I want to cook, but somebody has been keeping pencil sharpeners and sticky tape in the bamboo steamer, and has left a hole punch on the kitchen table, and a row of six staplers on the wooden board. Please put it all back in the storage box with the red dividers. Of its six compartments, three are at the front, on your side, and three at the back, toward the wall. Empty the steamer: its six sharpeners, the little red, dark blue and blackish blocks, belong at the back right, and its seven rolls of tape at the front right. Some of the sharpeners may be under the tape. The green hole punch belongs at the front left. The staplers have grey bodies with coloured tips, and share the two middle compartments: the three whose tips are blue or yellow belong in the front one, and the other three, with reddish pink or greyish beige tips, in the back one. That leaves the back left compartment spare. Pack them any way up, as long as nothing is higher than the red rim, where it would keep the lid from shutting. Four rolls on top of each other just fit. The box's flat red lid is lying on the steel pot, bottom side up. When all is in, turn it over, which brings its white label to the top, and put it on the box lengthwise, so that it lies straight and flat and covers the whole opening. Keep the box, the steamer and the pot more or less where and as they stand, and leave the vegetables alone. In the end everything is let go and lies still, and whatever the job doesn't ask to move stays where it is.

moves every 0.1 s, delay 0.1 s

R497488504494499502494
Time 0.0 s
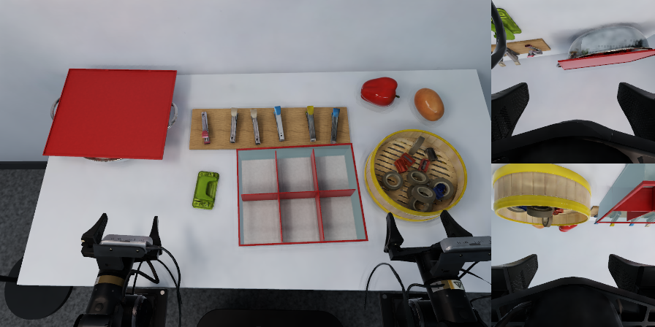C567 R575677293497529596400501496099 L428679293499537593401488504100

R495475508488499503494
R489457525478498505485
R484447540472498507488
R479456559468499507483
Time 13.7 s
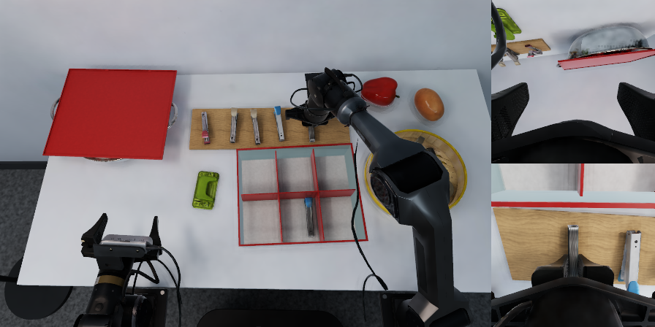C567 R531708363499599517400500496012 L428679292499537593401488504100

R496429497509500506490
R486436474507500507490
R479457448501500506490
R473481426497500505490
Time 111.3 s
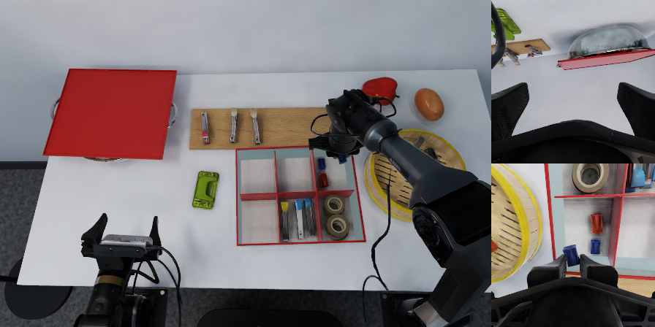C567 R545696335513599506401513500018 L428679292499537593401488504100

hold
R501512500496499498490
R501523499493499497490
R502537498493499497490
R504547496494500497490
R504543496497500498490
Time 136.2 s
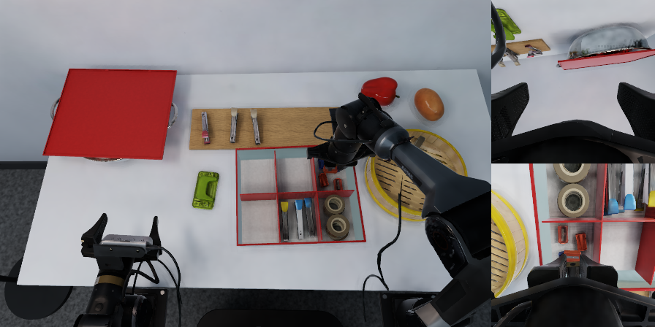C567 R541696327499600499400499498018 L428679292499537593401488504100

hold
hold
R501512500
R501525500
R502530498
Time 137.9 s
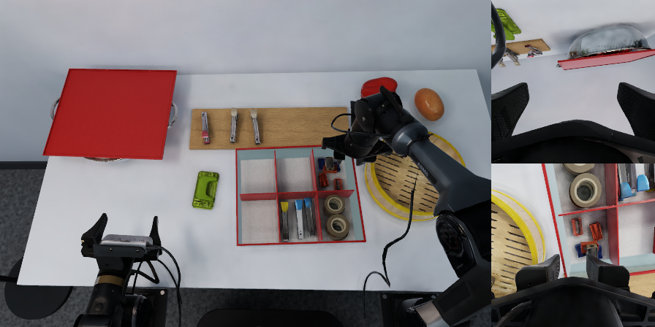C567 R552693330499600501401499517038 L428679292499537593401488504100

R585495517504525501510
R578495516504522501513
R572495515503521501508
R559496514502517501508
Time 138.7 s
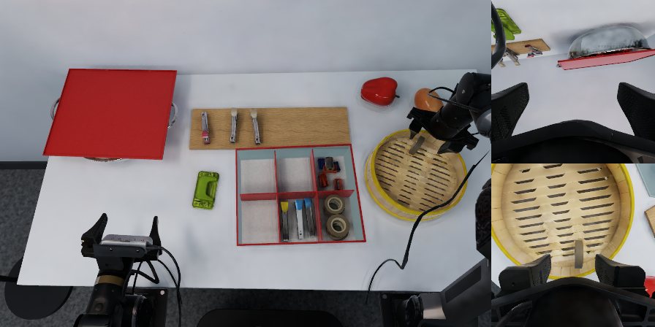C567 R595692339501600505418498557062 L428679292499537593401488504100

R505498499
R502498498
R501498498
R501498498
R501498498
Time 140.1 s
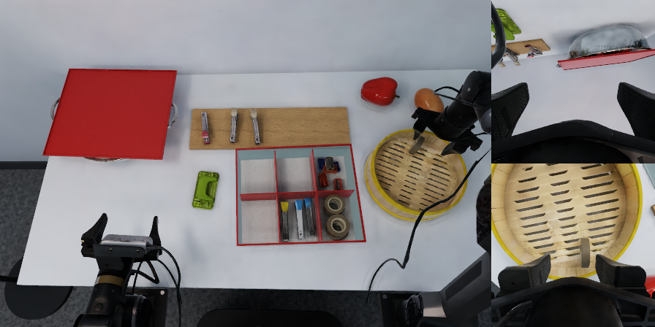C567 R597695339500600501420499560063 L428679292499537593401488504100

R506514495
R513509490
R518506486
R519502485
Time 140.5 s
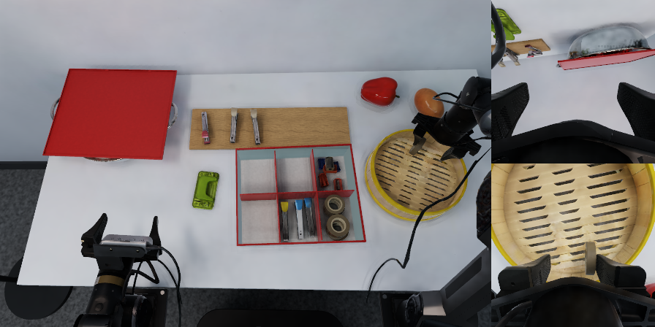C567 R600699337499600499420500560063 L428679292499537593401488504100

R508491493503497499500
R497481501505495498500
R489481506505494499500
R486484508503493499500
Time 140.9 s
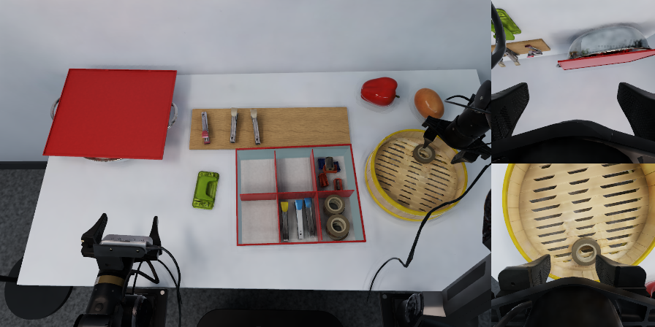C567 R603696335500600501420499559063 L428679292499537593401488504100

R489490507502494499500
R492494504501496500500
R496497501
R497497501
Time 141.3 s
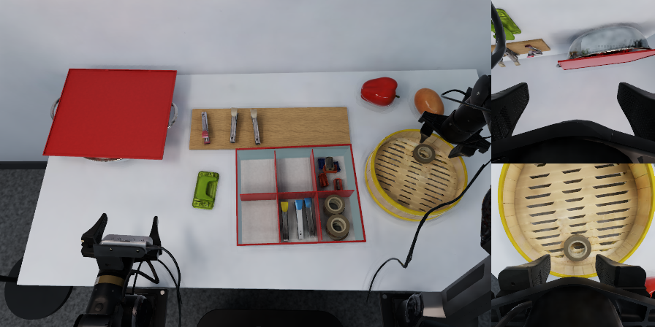C567 R601693337500600503417498556063 L428679292499537593401488504100

R497497501
R497497501
R498498500
R498498500
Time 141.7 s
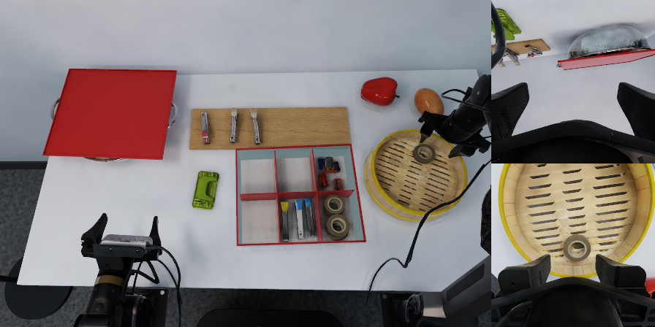C567 R601693337500600503417498555063 L428679292499537593401488504100

R498499500
hold
hold
hold
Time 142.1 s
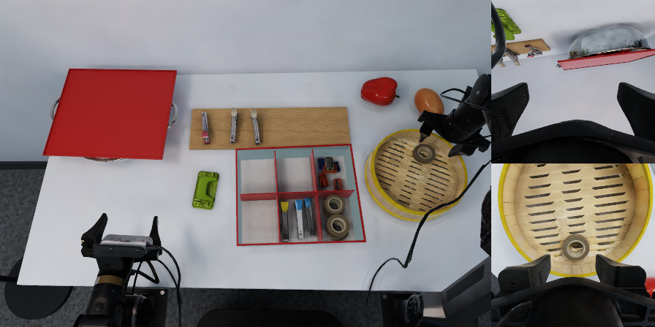C567 R600693337500600504416498555063 L428679292499537593401488504100

hold
R498512501498495500500
R497523502497489500500
R497534502496488500500
R498542502497489500500
R499537501498494500500
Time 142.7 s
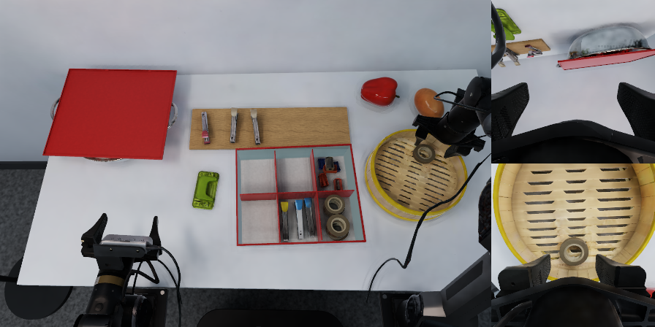C567 R599700338499600501411499545063 L428679292499537593401488504100

R500530500499497500500
R500520500
R500514499
R500510499
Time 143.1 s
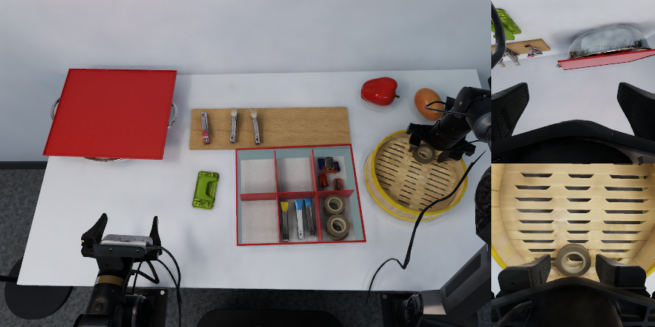C567 R599705338500600501410499543063 L428679292499537593401488504100

R500509499
R500508498498500500491
R500507498498500500491
R500506498499500500477
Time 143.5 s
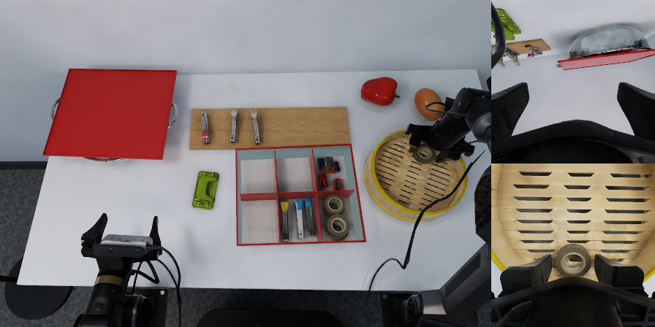C567 R599706338500600501410499543057 L428679292499537593401488504100

R500506498499500500481
R500505499499500500460
R500505499499500500460
R500504499499500500460
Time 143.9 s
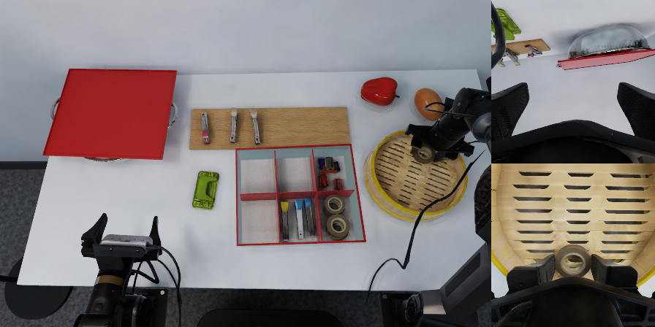C567 R599706338499600501410499543050 L428679292499537593401488504100

R500504499
R500504499
R500504499
R500503499
R500503499
R500503499
R500503499
R500503499
R500503499
R500503499
R500503499
R500503499
R500503499
R500503499
R500503499
R499488498
R499474497
R486461487499496500490
R475449479500491500490
R457455467502487500490
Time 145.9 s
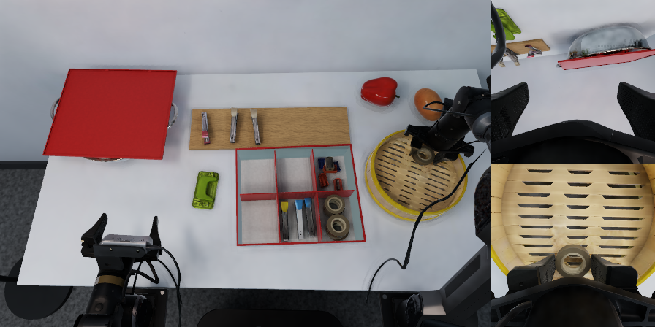C567 R596703336499600499409500541049 L428679292499537593401488504100

R445470454502486500490
R437483446501486500490
R436487446502486500490
R437487449503487500490
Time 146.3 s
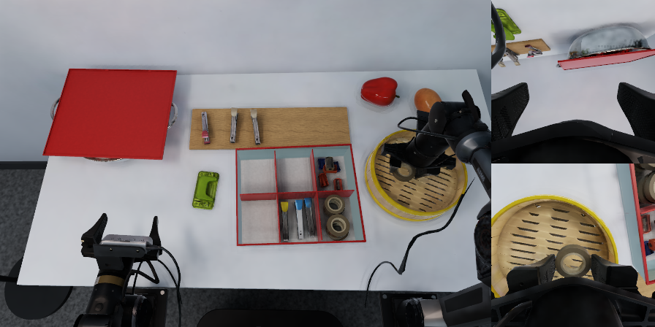C567 R577696320499600496403500525049 L428679292499537593401488504100

R437488450504487500490
R440489453504488501490
R443490455504489501490
R454494463504491501490
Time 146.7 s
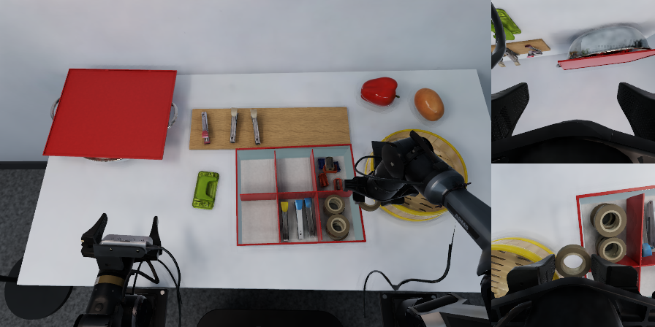C567 R553695301500600496400500506049 L428679292499537593401488504100

R461498470503493501490
R473499480503495501490
R481498488503497501490
R491495495503499501490
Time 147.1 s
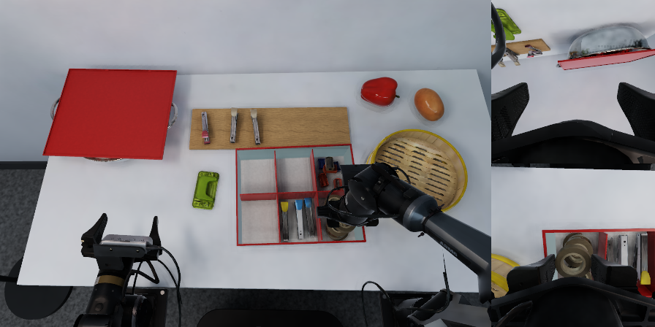C567 R543696293500600497400500499049 L428679292499537593401488504100

R497494500503500501490
R500493502
R500492502
R500492502
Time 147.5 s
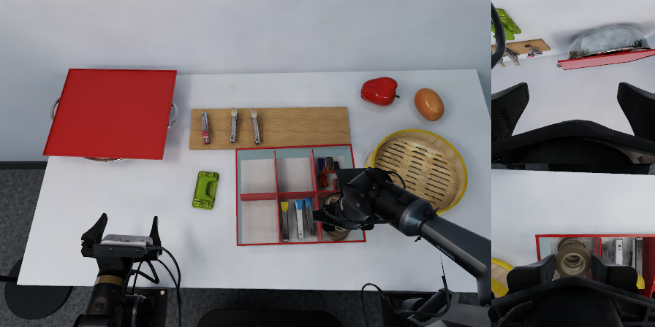C567 R541697292500600497400500498049 L428679292499537593401488504100

R501492502
R501493502
R500495502
R500497502
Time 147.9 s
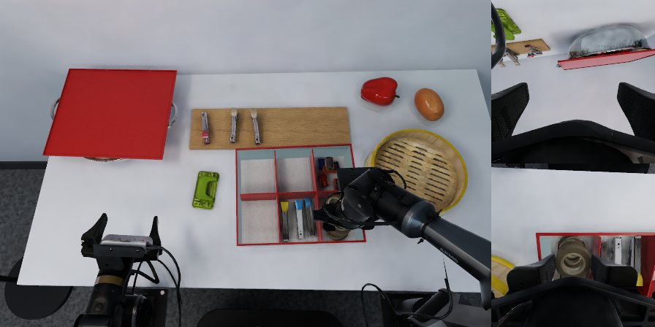C567 R541696292499600499400499498049 L428679292499537593401488504100

R500498501
R499498501
hold
hold
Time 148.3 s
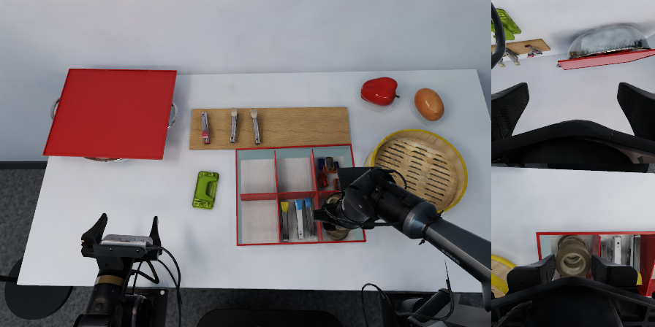C567 R541695293499600500400499498049 L428679292499537593401488504100

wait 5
R501510499 L504497501493501498500
R502519499 L508494503487502496500
R503524498 L517487512475504494491
R503525498 L525477521468505492491
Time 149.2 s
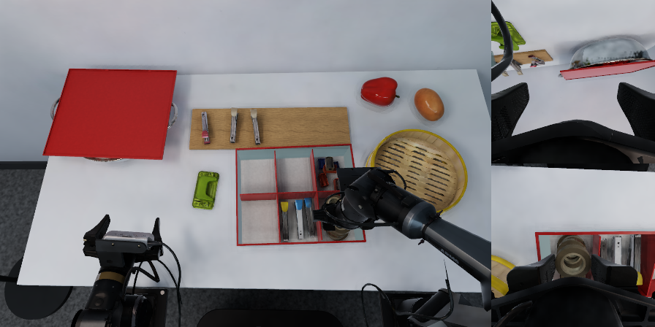C567 R541697292499600500400499498049 L429682292500548588401490506098

R503518498500499499506 L534482535461504492489
R502511498 L540493545457503494493
R502507498499500499514 L546513550457501498490
R502505498 L549527552458501501493
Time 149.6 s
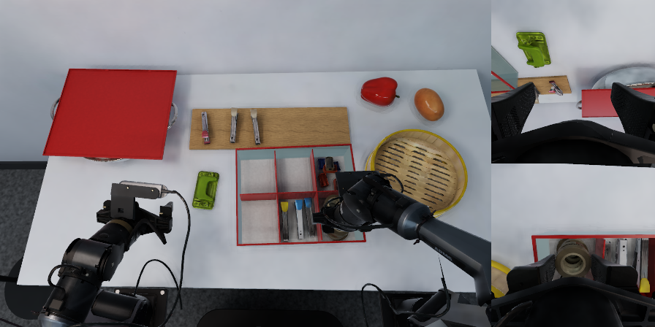C567 R541701292499600501400499498052 L440680302508582556401500513084

R503492497 L548537543463499502492
R502479497499500500492 L544542536468499503495
R518466504509503506500 L536538525476499503495
R535459511518507511504 L531533519481499503500
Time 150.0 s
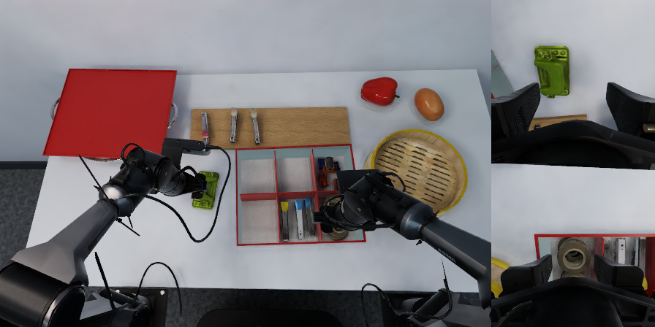C567 R542697293498600502400498499057 L453695314503599515401501513074

R555463512530510513515 L523521513488499502500
R566471509537512511512 L517513509492499501500
R567479504543514505514 L512504508497500500500
R565482501545515500510 L509498507
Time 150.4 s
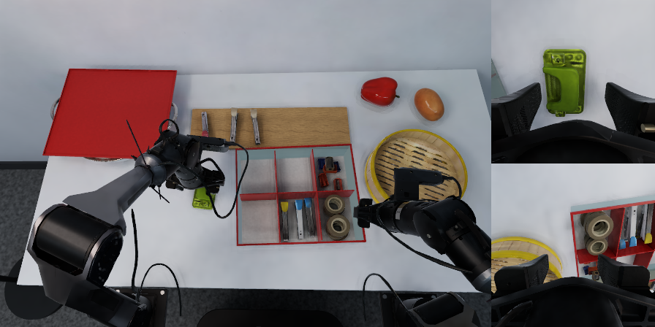C567 R560684295488593536402484509071 L459705316498600500401498513072

R561486496544516492514 L508495507
R559489494543517485510 L507494507
R550491492538517483512 L507494508
R547493491533518481507 L507494508
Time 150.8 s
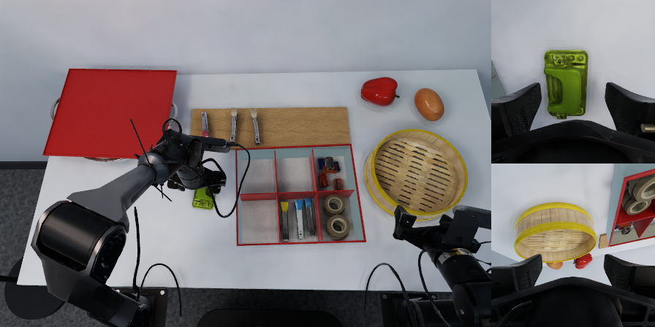C567 R580679293506564577403486520089 L459705317498600499401498513072

R536494492526515481508 L505495505
R529495493520513482505 L503497502
R518497496513509487500
R511498498509506491500
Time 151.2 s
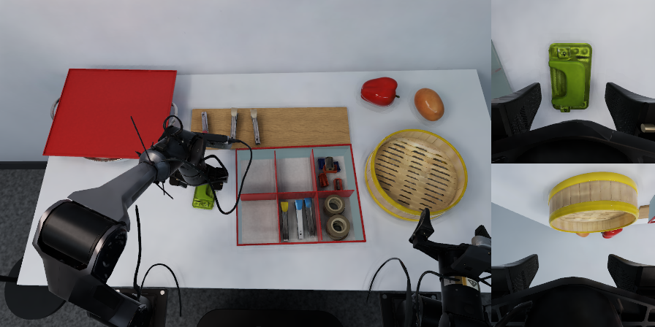C567 R593677290531537588406498534098 L461704318499600500401499513072

R505499500505503495500
R502500501503502498500
hold
hold
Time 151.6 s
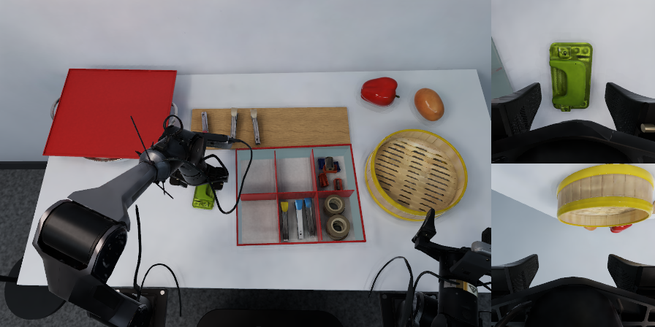C567 R594676289536531588407501538098 L461704318499600500401499513072

hold
hold
hold
hold
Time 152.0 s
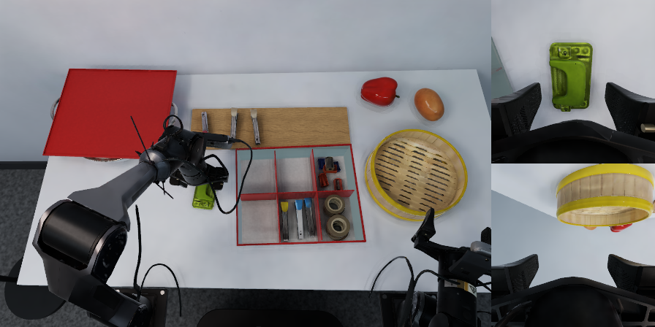C567 R594676290536530588407501538098 L461704318499600500401499513072

hold
hold
hold
L501512501
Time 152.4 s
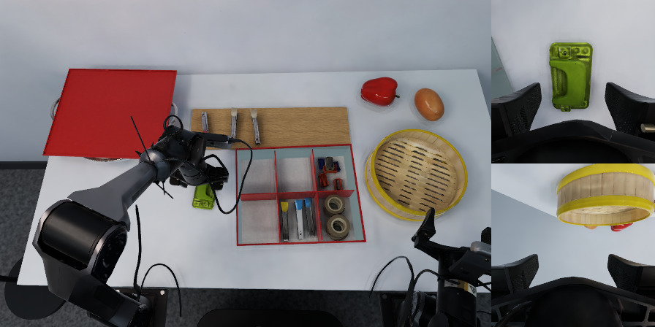C567 R594676290537529588408501538098 L461704318499600500401499513072

L502523502500499499500
L501526502
L501525502
L500517501
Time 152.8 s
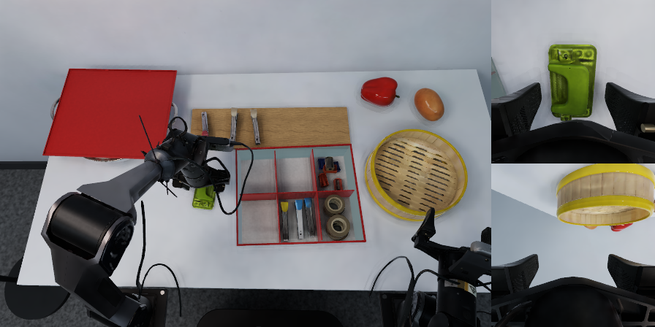C567 R594676290537529588408501538098 L461709318499600499401500512072

L499511501
L499506500
L499504500
L499503500501501500492
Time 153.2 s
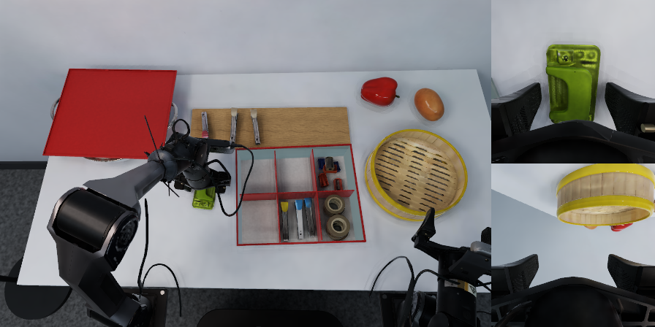C567 R594676290537529588408501538098 L461712318500600499401500512072

L499502500500501500492
L499502499500501500478
L499502499500500500481
L499501500501500500460
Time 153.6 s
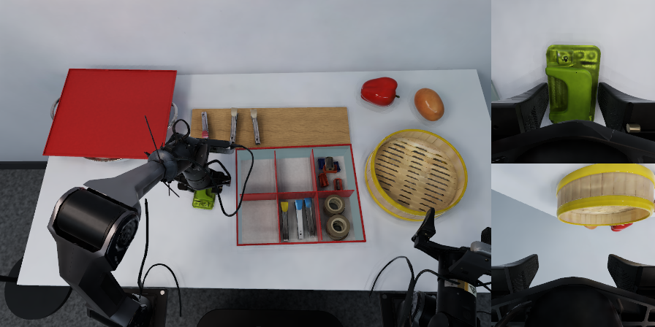C567 R594676290537529588408501538098 L461713318500600499401500512051

L499500500500500500460
L499500500500500500460
L499500500500500500460
L499500500500500500460
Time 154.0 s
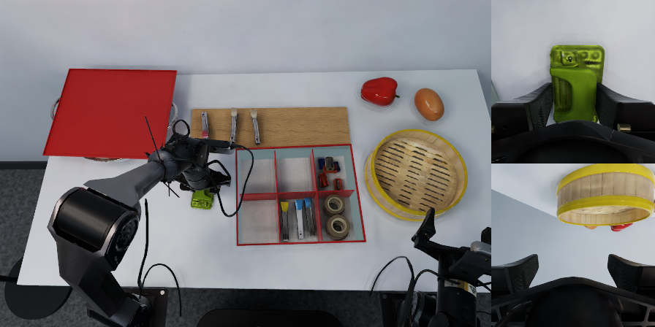C567 R594676290537529588408501538098 L461713318500600499401500512045

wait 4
L500485500
L500471500
L503446498500499500490
L507426498500497500490
L532439484501495500490
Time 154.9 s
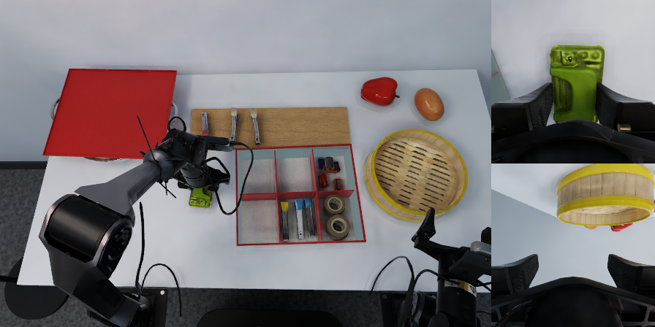C567 R594676290537529588408501538098 L462701318500600499401500511045

L555461468500493500490
L568482458500492500490
L570489458500490500490
L560494465501490500490
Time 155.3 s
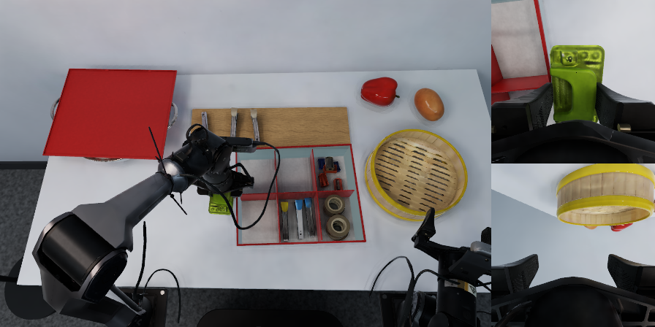C567 R594676290537529588408501538098 L478694308500600499400500506045

L550500472501491500490
L535503481501494501490
L526503489501495500490
L516499497501497500490
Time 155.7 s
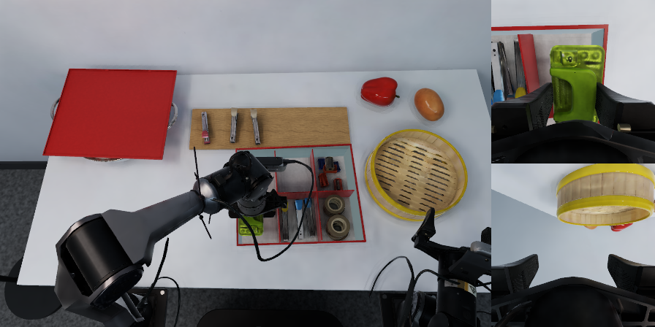C567 R594676290537529588408501538098 L493695297499600498400499499045

L510496502502498499490
L507494503
L506493503
L505493503
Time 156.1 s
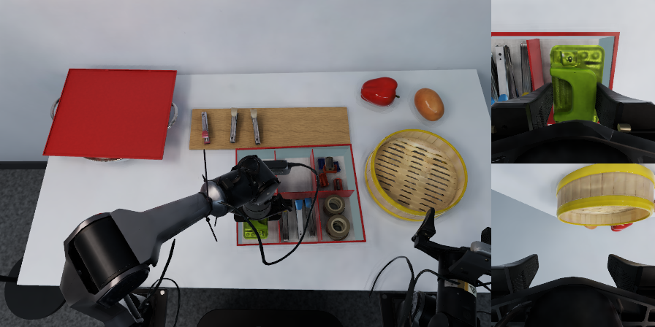C567 R594676290537529588408501538098 L495696296498600498400498498045

L505493504
L504495503
L502496501
L501498500
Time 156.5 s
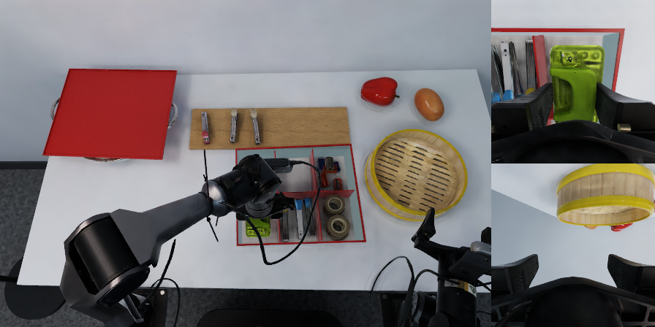C567 R594676290537529588408501538098 L496695297500600499400500497045

hold
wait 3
L499512500
L498525500
L498537500
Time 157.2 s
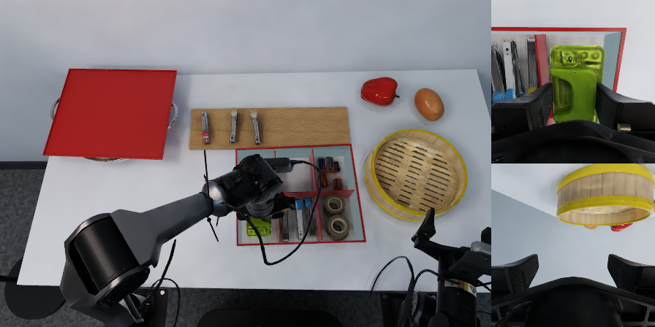C567 R594676290537529588408501538098 L496696297500600500400500497045

L498545500
L498539500
L498531500
L498519500500500500506
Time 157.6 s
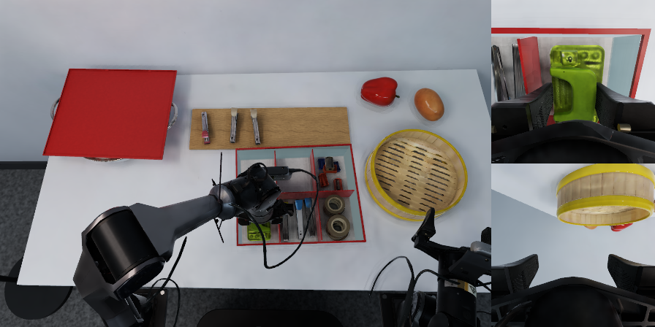C567 R594676290537529588408501538098 L496707297500600500400500497045

L498511499
L497506499499500501514
L496505499
L496489499
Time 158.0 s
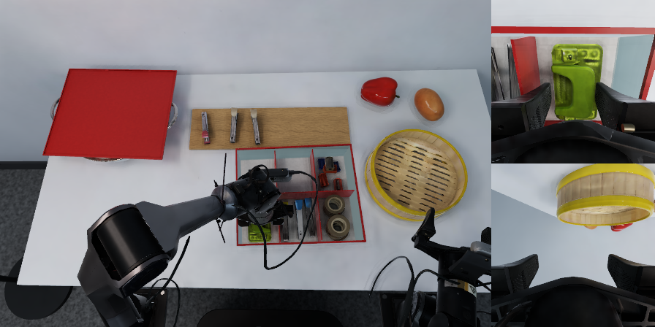C567 R594676290537529588408501538098 L496710297500600500400500497053

L498474499499500500492
L493453509501499500490
L487439517502498501493
L472454541503498501500
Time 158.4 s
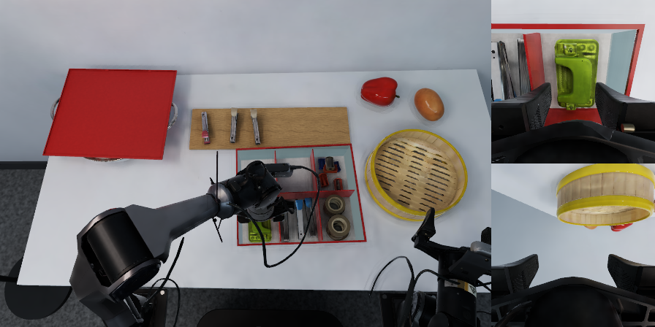C567 R594676290537529588408501538098 L497701299501600501400501497048

L458475561503498502500
L449492574503498502500
L448499578503498503500
L448503577503498503494
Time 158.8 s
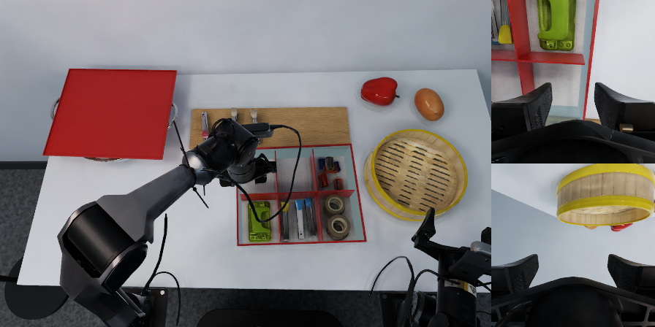C567 R594676290537529588408501538098 L486691319501600506400502492047

L449503577503499503494
L450503575503499502495
L452503572502499502500
L458508560501499502500
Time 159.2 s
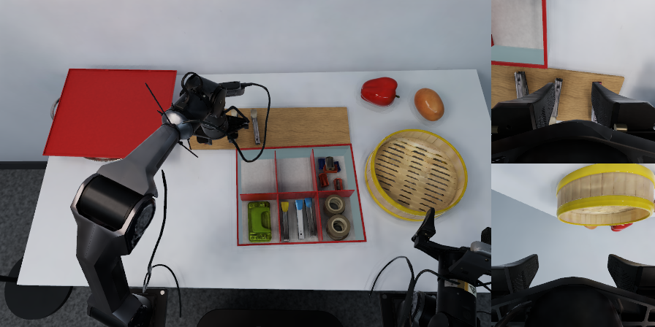C567 R594676290537529588408501538098 L471691346500599512401501489040

L465514549501499501500
L477519529
L487521515500500501500
L494515505
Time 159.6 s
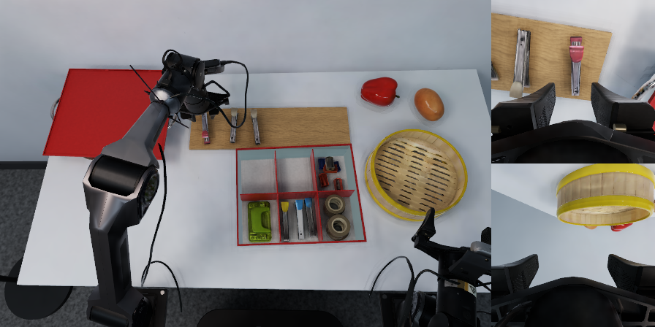C567 R594676290537529588408501538098 L460696362498599513401500486040

L497508503
L497505501
L497505500
L497505499
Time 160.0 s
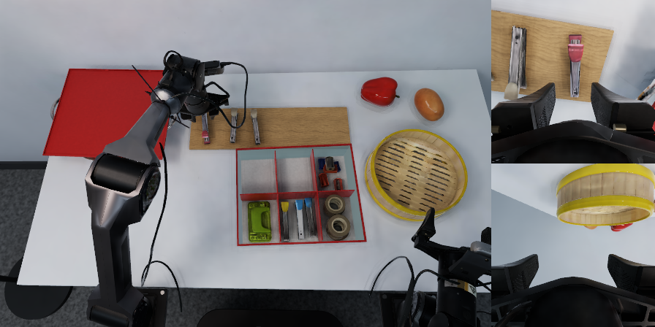C567 R594676290537529588408501538098 L460697363498599514401500486040

L497505499
L498504500
L499502500
hold
